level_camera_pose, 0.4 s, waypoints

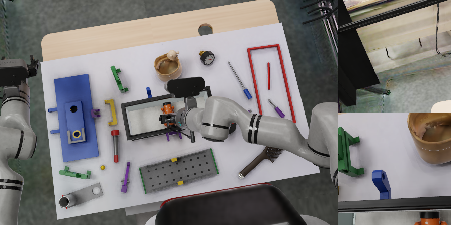R 2 950 161, -30 93 20, 95 26 19, 24. L -402 812 287, -32 60 73, 94 29 17, 64. Camera 984, 0 98 18, 100 0 0
R501737290470593520595526519024 L399703322468560573594529517064

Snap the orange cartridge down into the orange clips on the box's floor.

R501739290470594519595526519000
